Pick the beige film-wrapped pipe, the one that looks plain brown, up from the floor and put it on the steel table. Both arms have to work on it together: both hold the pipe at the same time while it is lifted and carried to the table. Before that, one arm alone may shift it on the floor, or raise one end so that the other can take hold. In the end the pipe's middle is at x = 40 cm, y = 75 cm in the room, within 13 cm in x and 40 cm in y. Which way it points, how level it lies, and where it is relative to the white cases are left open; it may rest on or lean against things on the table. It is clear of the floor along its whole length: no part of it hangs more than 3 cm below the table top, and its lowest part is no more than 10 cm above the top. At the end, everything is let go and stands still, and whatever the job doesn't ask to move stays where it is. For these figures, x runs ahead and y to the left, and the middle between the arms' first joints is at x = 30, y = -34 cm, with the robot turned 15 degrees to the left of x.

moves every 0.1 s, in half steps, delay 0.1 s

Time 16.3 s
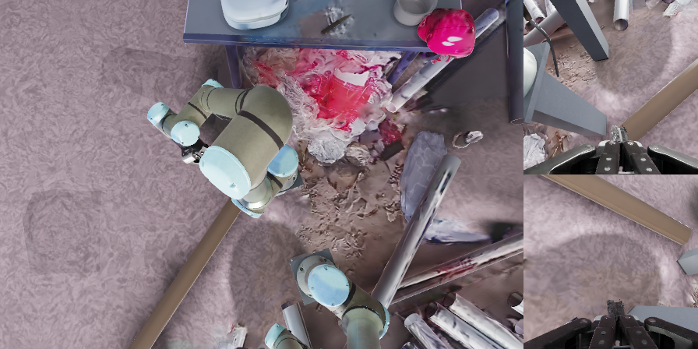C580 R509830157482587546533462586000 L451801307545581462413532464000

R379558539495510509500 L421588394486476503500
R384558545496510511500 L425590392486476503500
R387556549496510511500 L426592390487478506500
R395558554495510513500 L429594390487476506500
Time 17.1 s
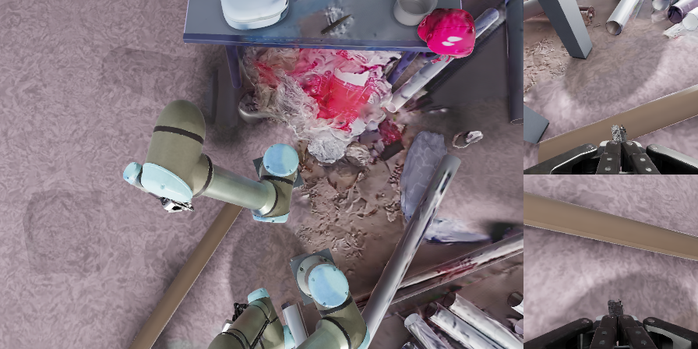C580 R469851175473587541548476584000 L424835267550578464426518435000

R415562563490506517500 L437600392490478508500
R419564565489506519500 L438604393490480508500
R420566566490506520500 L439606391492480509500
R427572568492504521500 L443612396491480511500
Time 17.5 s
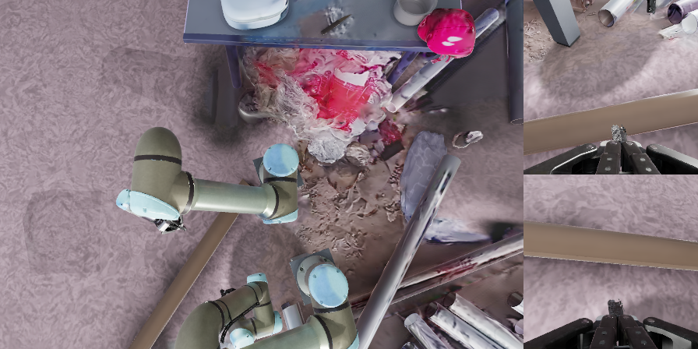C580 R453862187464586536553487584000 L412854247551579466435510425000

R434576568492502521500 L447614398491480511500
R449576558494500517500 L459612417492484509500
R459574548495500516500 L468604429494488506500
R476572532498500511500 L481592454497492505500
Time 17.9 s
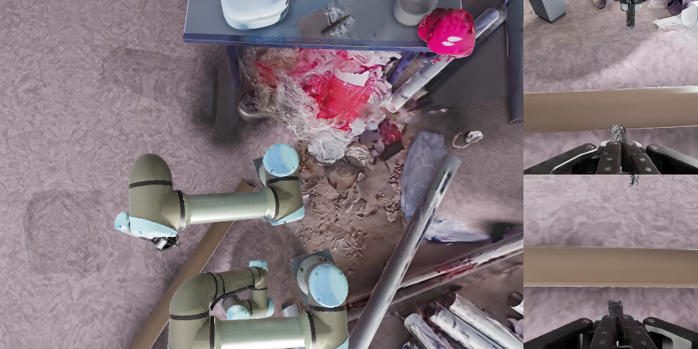C580 R443876198454583533555497583000 L404874231550580467443502418000

R486570524498500508500 L486584466498494503500
R496556511 L496566484
R499546506 L498552492
R500524500 L502526497
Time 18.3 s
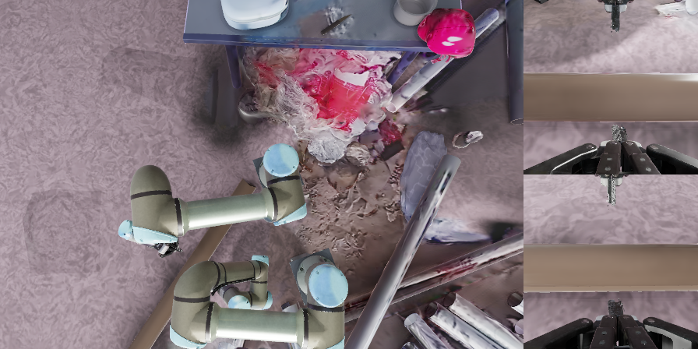C580 R441886201451581532555500583000 L402886227549581468445501417000

R500510500 L501512498
hold
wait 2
R499516502 L500516500
R498532503 L500532500
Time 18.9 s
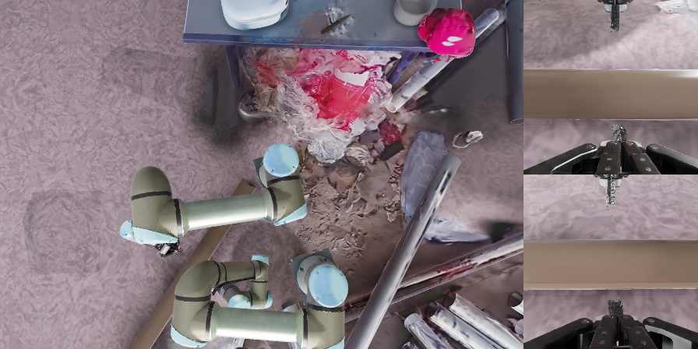C580 R441888201451581532555500583000 L402888227549581468445501417000

R494560506 L500558500
R493574508 L503572499499498502500
R486582512 L509582496
R482580515502498501500 L515580490
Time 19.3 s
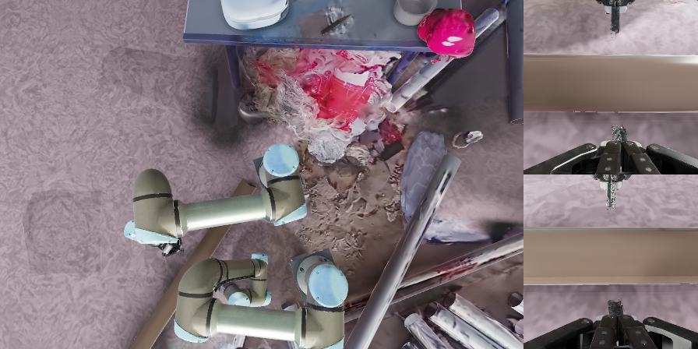C580 R439900202451581532555500583000 L403900227549581468445500416000

R474566520 L524564484
R473552521 L528548480
R474528520 L529526483
R477516514 L525516485
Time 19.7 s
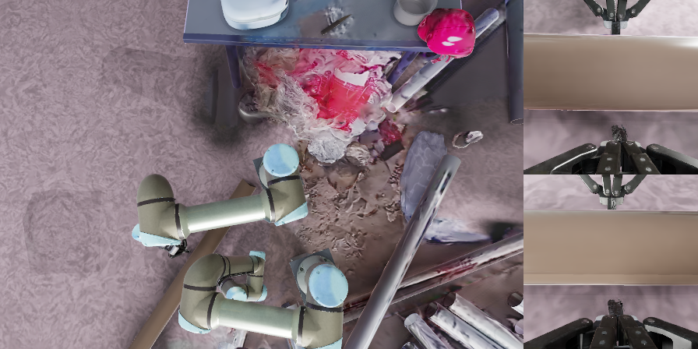C580 R434910206450581532554500584000 L407910223549581468445500416000

R484506511 L518506490
R485504510 L515504490
R489502507 L510502495
R488500504 L510502495
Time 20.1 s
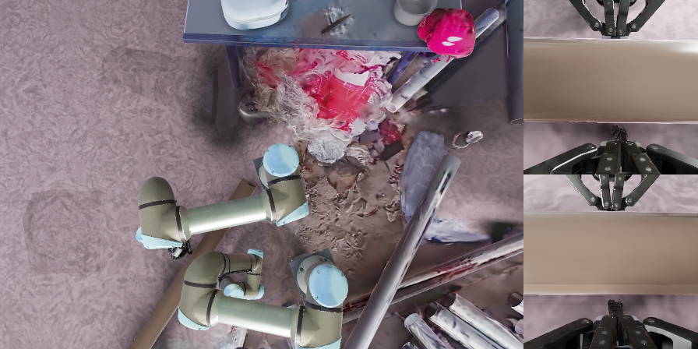C580 R432911208451581532554499584000 L410911222549581468445500416000

R490498505 L508502495
R490498505 L510502495
R492500505 L507500497
R495500501 L503500499
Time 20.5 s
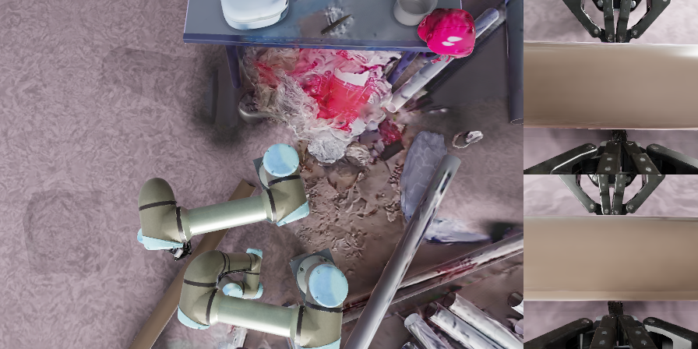C580 R431911208451581532554499584000 L411911221549581468445500416000

R497498501
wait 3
R496500502 L503500499
R495500501 L504500498
R493500503 L507500497
R493498503 L507500497
